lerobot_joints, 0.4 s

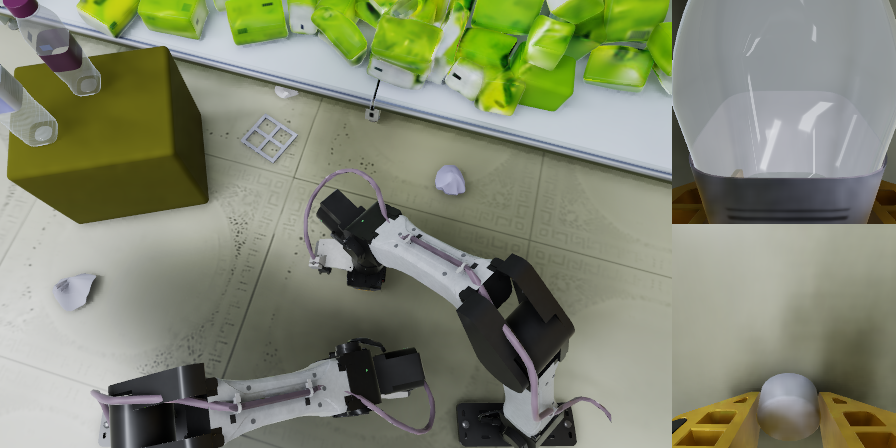R joints 43 119 81 -53 1 -39, 273 -57 15, -1 -2 -100, 99 -14 -1, 27. L joints -78 111 71 -52 0 7, 68 -20 23, 0 1 -100, -100 -8 0, 46. Camera 58 -1 893, 34 0 -94, 0 -100 0
{"right_j1.pos": 42.7, "right_j2.pos": 118.7, "right_j3.pos": 80.8, "right_j4.pos": -53.5, "right_j5.pos": 0.7, "right_j6.pos": -39.2, "right_grip.pos": 29, "left_j1.pos": -78.4, "left_j2.pos": 110.5, "left_j3.pos": 71.0, "left_j4.pos": -51.6, "left_j5.pos": 0.5, "left_j6.pos": 7.2, "left_grip.pos": 49}

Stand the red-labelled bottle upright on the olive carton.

{"right_j1.pos": 42.4, "right_j2.pos": 116.0, "right_j3.pos": 82.6, "right_j4.pos": -55.7, "right_j5.pos": 0.0, "right_j6.pos": -40.9, "right_grip.pos": 15, "left_j1.pos": -77.8, "left_j2.pos": 108.0, "left_j3.pos": 73.5, "left_j4.pos": -54.3, "left_j5.pos": 1.1, "left_j6.pos": 7.9, "left_grip.pos": 19}
